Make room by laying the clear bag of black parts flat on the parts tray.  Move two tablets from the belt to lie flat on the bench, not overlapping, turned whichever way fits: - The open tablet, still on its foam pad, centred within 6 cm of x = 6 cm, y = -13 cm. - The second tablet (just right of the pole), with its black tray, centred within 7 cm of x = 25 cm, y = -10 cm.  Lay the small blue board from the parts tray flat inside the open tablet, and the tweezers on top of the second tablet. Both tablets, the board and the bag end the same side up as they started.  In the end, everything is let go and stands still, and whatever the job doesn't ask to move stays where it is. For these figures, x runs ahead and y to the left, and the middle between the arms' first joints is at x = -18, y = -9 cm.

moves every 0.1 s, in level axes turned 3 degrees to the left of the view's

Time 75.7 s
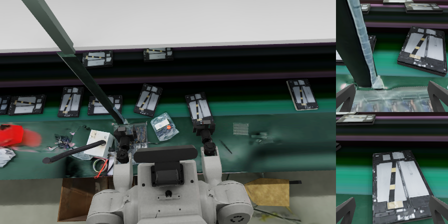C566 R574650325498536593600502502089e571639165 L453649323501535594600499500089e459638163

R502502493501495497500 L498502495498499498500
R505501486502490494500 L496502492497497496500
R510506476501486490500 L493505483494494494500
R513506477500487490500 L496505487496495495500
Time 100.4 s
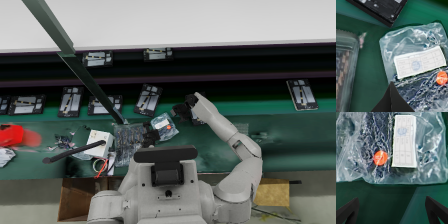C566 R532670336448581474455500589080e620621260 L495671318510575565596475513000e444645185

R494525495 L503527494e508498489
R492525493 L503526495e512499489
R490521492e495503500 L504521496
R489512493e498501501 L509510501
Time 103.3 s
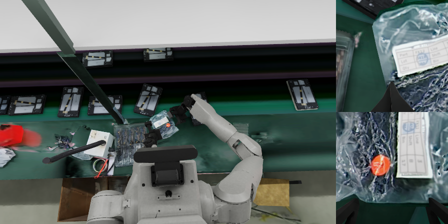C566 R526669332449582474457501590080e620621261 L496670318509575565596477514000e455645182

R467499485500505501500 L467500491
R454501480501507501500 L455502488
R447502475501508501500 L448503485
R447501474500507501500 L448503484500502501500
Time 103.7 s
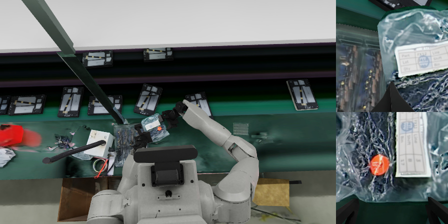C566 R510669326446582481467501594080e615625258 L479669314509575565596477514000e443642176

R449500475500508501500 L450501485500504501500
R449499476500508501500 L450501485499505501500e433476488
R448499476501508501500 L450501485499507501500e424469492
R448499476501508501500 L449500485500510499500e417461492
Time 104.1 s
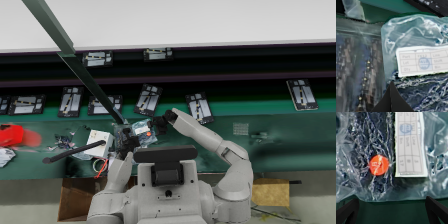C566 R493670318445583488480501598080e606632255 L460671310510576564597479510000e424634171

R449500477501507502500 L450500485500511498500e418455492
R451501477500506503500 L451501484500512498500e421450493
R467509483499503502500 L468510486499510497500e439460497
R481516490 L483518490499507497500e457471501
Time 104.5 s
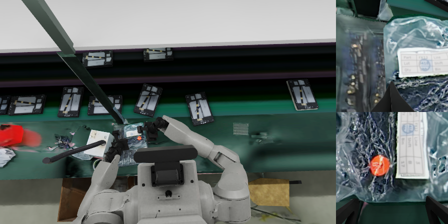C566 R479671311443582492487501599080e597637251 L446671307514576564598480502000e405624169

R493514497e490507490 L496517493499505498500e475483503
R498509501e493506491 L501511496
R498505500 L502503499
R499501502 L502501499
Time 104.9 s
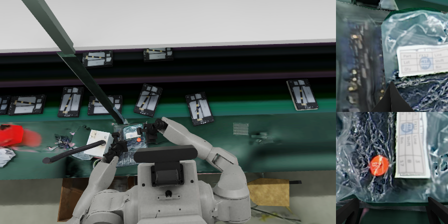C566 R478676310443582491487502599080e594639248 L445676305518576563598478499000e399619170

R499500502 L502500500
R499499502 L502500500
R499499502 L502500499
R499499502 L502500500
L502500500
L502500500
L502500500
hold
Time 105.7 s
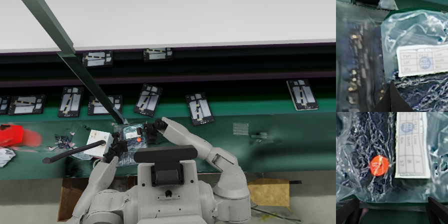C566 R478676310443582491486501599080e594639248 L445676305518576562598478498000e399619170

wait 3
R503499501 L498499499
R507499502 L494499498
R511487502 L490486498
R514475501 L486473498
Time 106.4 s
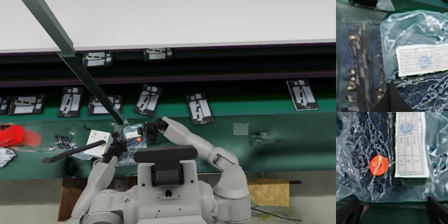C566 R479672310442581491486501599080e596638248 L445673304522575562597474497000e398618170

R521461505500503501500 L495459503500499502514e486490504
R529454511500506502500 L502452509500498502506e486495513
R547470520502508506500 L528465520499501499508
R563493525503509509500e535501463 L549480530499502496500
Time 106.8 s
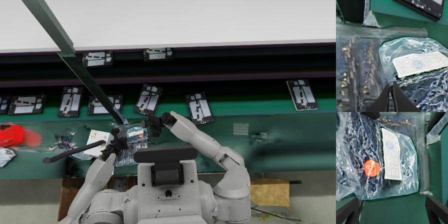C566 R488653317433574499493495600080e603636246 L453660306525577559596472496007e395618175

R573512523504508510496e538501452 L564494536497502491511e523539555
R573519516504506511500 L572496541496503487508e527540564
R572516517504507512495 L577496547495505485513e527537573
R572514522503510511500 L585496551494508482509e532537581
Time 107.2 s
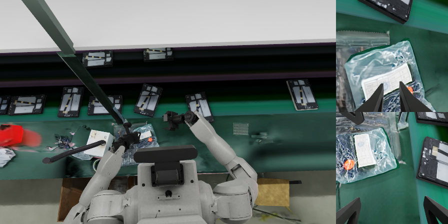C566 R514655327420559512505487599076e615637229 L474660313540575554590457493021e402628188

R572513522497516513500 L594496554492511480513e538535589
R573512522493521515500 L606497555490514477509e544533596
R573514521487525516495 L612496558490515480512e551531603
R571515520483528517495 L619495562491515482508e559527609
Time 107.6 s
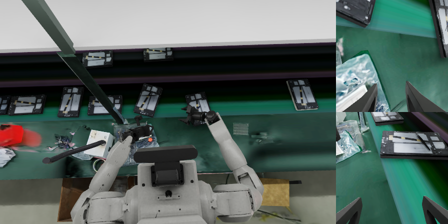C566 R543655340416540535539500592072e618637216 L494661321556570544581443489036e410635204

R568513522480530517494 L627494563492512489512e571524612
R567511522479531516500 L634494565493509495509e582520615
R566510522479530514500 L641494566495504504513e595515617
R566508523480529513500 L646493567497499511509e609509618
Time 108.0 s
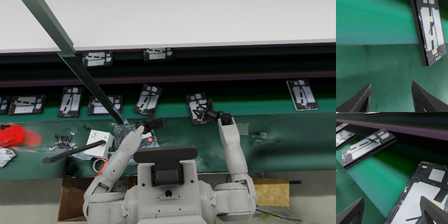C566 R571657351429535561571535561067e609641209 L517662331562569537577437488052e423641222

R560509522482525510500 L647493567499495517511e618502614
R557510522483521507500 L648494565501493521508e627494609
R541518517479507497495 L632504560502493520506e616489595
R527524513476495489495e546479539 L614515555502493518500e604485580
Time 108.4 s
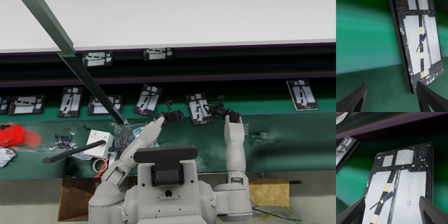C566 R588665357441550563579552532064e604643215 L544664342555575537582444491062e443642241

R520518509481490487500e556474535 L587518546502494515500e583484562
R523513507485492488500e558470529 L561519538502495512500e561485545
R520506504492496491500 L534511527502496509500e538489528
R514500502497498495500 L507501517502497505500
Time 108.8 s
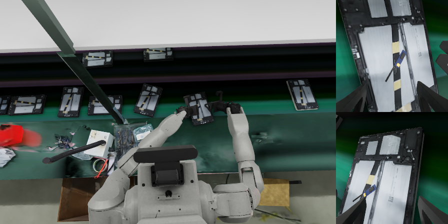C566 R593669360443565550582547532063e620635224 L568668350548578539587451491062e463639255

R508500500 L488499512501497503500
R503502498 L479509510500496504500
R504502498 L482508509500496504500
R505501498 L485505508500497504500
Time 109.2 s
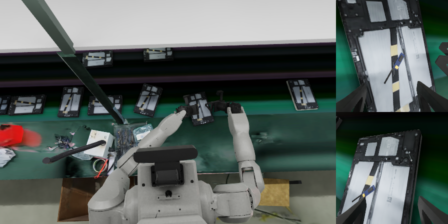C566 R593669360444566550583547532063e620635224 L567668351547579540587452491062e462639256

R505501498 L487504508500497504500
R503501498 L490503506500498502500
R503500499 L494502503
R502500499 L497502502
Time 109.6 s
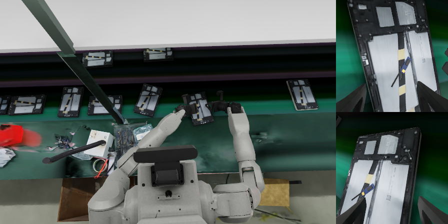C566 R593669359444566549583547532063e620635224 L565669353545579541588453493062e462639256

L498501501
hold
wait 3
R499504499 L500504500
R498507498 L500509499
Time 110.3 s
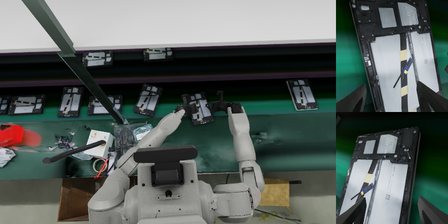C566 R593669359444567549583546532063e621635224 L564669353545579541588454493062e462639256

R496513496 L500516497
R494519495e508496495 L500520496
R495519495e511494496 L501519496
R497516495 L502515498
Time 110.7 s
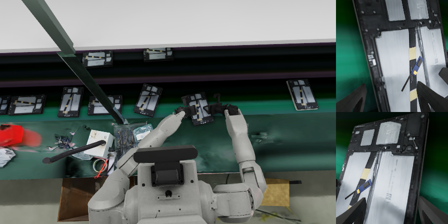C566 R590676357443567548582547532063e622634223 L564676352544580541588454494062e462639255

R500506499 L506507500
R493502499 L511502500
R490501498e508495499 L513500501
R488501498e511494499 L515500500
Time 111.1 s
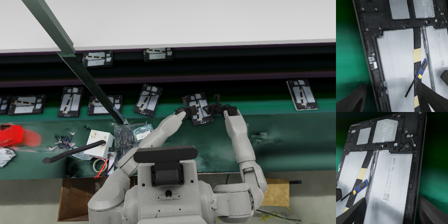C566 R589677358445567549583546531063e623634222 L565678353543580541589455494062e463639255

R491500497 L513500499e513500498
R494498498 L510500498e510501498
R494499500 L510498498
R494499500e505497501 L508498497
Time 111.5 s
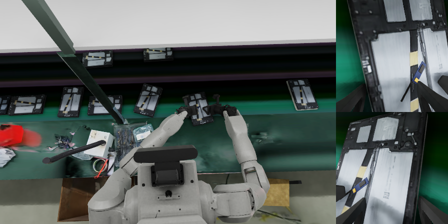C566 R589677357446568549584545531063e625632222 L566678354542581542590456494063e466639255

R494499499e505497501 L508498497
R494500498 L508498497
R495499499 L508498497
R494499499 L507498498
R495500499 L507498498
R495500499 L507498497
R495500499 L507498497
R495500499 L507498497
R496500499 L507498497
R496500499 L506498498
R496500499 L506498497
R496500499 L507498497
R496500499 L507498497
R497500499 L506498498
R497499499 L506498497
R497500499 L507498497
R497500499 L506498497
R497500499 L506498498
R497500499 L506498498
R496499499 L507498498
R496499499 L508498498
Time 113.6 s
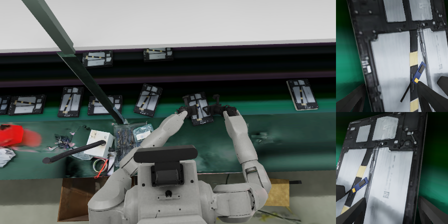C566 R589678357446568549584545531063e627631222 L566678354542581542590456495063e466639255

R496496499 L508494497
R495492499e514490502 L508491497
R495488499e519487502 L508488497
R497484498 L508483497
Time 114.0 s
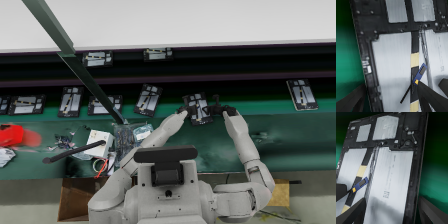C566 R588677356446569549584545530063e630629222 L565678354540582541591458496064e466639255

R498484501 L510482497501501497500
R499486503 L511483498501502497500
R499489502e513489503 L511486498501502496500
R499490502e513489503 L511487498501502496500
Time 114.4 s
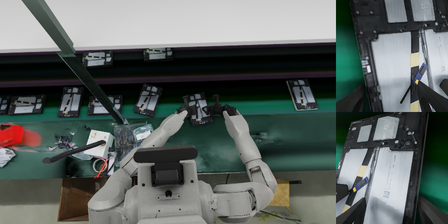C566 R588676356446569548584545529063e632627223 L565677354540582541591458496064e466639255

R500489502 L511487499501501496500
R499490504 L511488498500501497500
R498491503 L510489498500501497500
R499493502 L511489498501502496500
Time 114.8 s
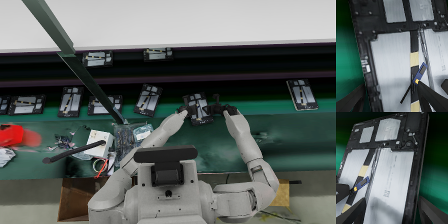C566 R588674356446569548584545530063e634626223 L565676354540582541591458496064e466639255

R499495501 L510490498501502497500
R499496501 L510491498500501497500
R498497501 L509492498
R498497501 L509491498501501497500
R498497500 L509492498501502497500
R498497500 L509492498
R498497500 L509492498
R498497500 L509492498
R498497500 L509492498
R498497500 L509492498
R498497500 L509492498
R498497500 L509492498
R496497497 L507492495
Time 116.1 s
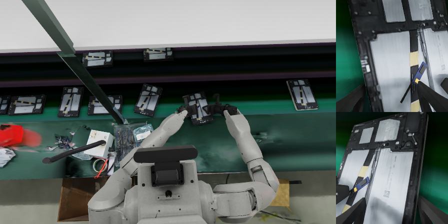C566 R588674357446568549584545530063e634626223 L565675354541581542590457495064e466639255

R494497493 L505492491500502498500
R488498485500500501500 L499492482500503498500
R484500476e513492482 L494494475499504498500
R477503467499501502500e515490476 L487496469499504498500
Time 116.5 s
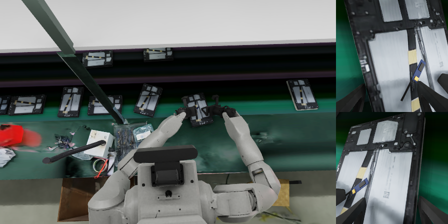C566 R585672352447568551585544529063e635625218 L562673349541581541590458493064e462640252

R475502461499500502500 L484498463499505498500
R473501458500501502500 L483498459499505498500
R471501457 L480499458499505498500
R470502455499501502500e509492469 L479500457499506498500
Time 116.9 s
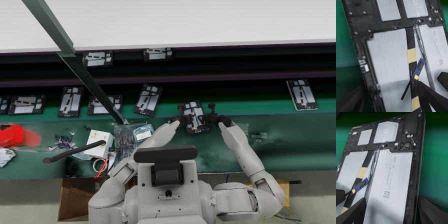C566 R576673338449568552586544527063e637624206 L553673334543582538590457489064e450643242

R470501455499501502500e511488471 L479500456499506498500
R472500455499501501500 L480499455498506498500
R473500456 L481499454498506498500
R471501456500501502500 L480500454498506499500e459495480
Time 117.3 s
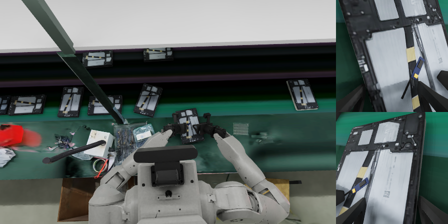C566 R567673322450568554587544524063e638622195 L543674319545582534589457484064e436644232

R471500456500501502500e500493470 L480501455499506499500e457492481
R471499456500502502500e499493470 L479499456499506498500
R470500455 L478498458499505498500
R471501454499500502500 L479499457499504498500
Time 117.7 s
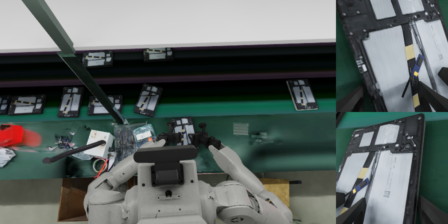C566 R557673307452568556587544522063e637620183 L533674305547583531588458478064e421640224

R471502454499501501500 L479500456499504498500
R471501455 L479499455499504498500e460483478
R470500455499501501500 L478498455499503499500e461481478
R471499456499501502500e485495466 L479498455499504498500
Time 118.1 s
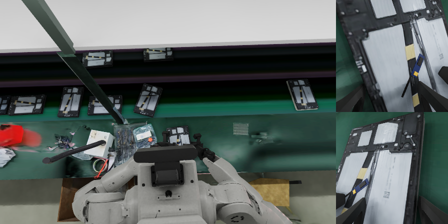C566 R547673291454568557588543520063e633618172 L524674289548583529587458475064e407634215

R472499457500502502500e484494466 L479497458500503498500
R473503458 L481500459499503498500
R475504460499500501500 L483501461498503498500
R480503468499500501500 L487499467499503498500
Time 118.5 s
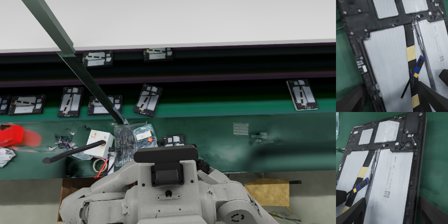C566 R538675276455568558588544517063e629616161 L515676276548583527587458473064e395626207

R482502473 L490498470499503498500e483485479
R487503481 L495500478499502497500e490490482
R491506486500500501500 L499502483499501497500
R495506493 L503502487499501497500
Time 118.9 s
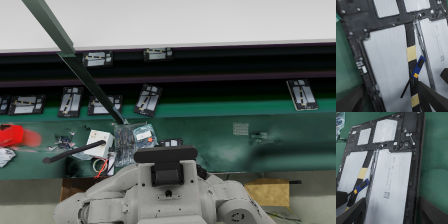C566 R534676271455568558588545516063e627615157 L511677270549583527587459472064e391622201

R497507495e507498506 L505502492499501497500
R497504496e509498507 L505500494499501498500
R497503495 L505500495
R497502495 L505500494
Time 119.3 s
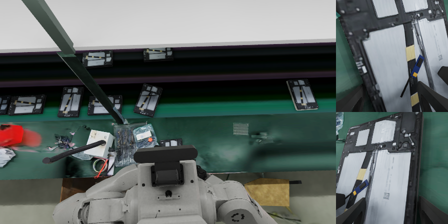C566 R534677271456567559588545515063e628615158 L511678270549583527586458472064e390622201

R497502495 L505500494
R497502495 L505500494
R497502495 L505500495
R497502496 L505500495
R497502495 L505500494
R497502495 L505500494
R497502495 L505500494
R497502495 L505500495
R497502495 L505500495
R497502495 L505499495
R497502495 L505500494
R500502495 L503500494
R503501495 L500499494
R508501496 L495499495
R514500498 L489498495
R518492498e524484508 L485492496
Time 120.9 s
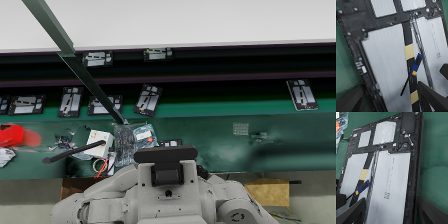C566 R535675269451566558585549517063e631612159 L510676268553581525584454471064e388620201

R521486499500500496500e527481510 L481486500
R520476502503499494500 L483477503504498503500
R519472503504498493500 L485470504506496504500
R511473513509490493500 L480469505510493506500e491488484
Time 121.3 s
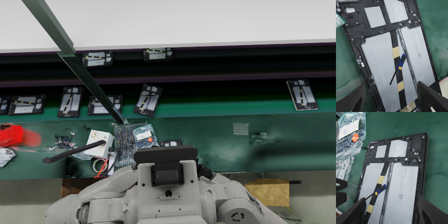C566 R535661269446562558583551523063e639607163 L508665268553579531584454472064e384616200

R506477522512482491500 L475470508514490507500e491487479
R507491532514480489500e531497552 L467480507515488509506
R509500531513486490500e522499543 L475494501507493507506
R506506529512486492500 L470497506509492508500
